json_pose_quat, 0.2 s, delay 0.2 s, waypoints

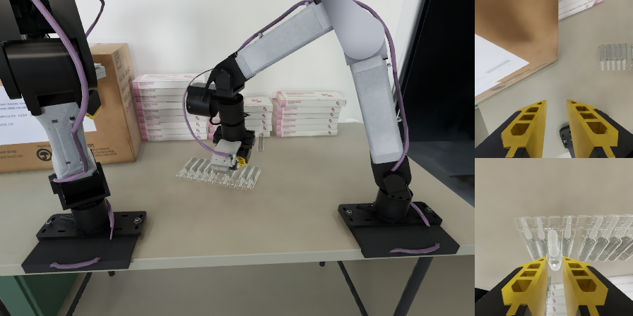R 186 8 57, 24 -8 -97, 33 94 0, 18. L 192 362 193, 41 -14 -90, -33 -95 0, 28. Camera -454 42 411, 88 -5 -47, -5 -100 0
{"right": {"position": [0.186, 0.008, 0.057], "rotation": [0.126, 0.165, 0.978, -0.022], "gripper": 0.018}, "left": {"position": [0.192, 0.362, 0.193], "rotation": [0.037, 0.961, -0.162, 0.221], "gripper": 0.028}}

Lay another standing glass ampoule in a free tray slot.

{"right": {"position": [0.199, 0.004, 0.037], "rotation": [0.138, 0.173, 0.975, -0.027], "gripper": 0.003}, "left": {"position": [0.192, 0.363, 0.192], "rotation": [0.034, 0.961, -0.165, 0.219], "gripper": 0.029}}
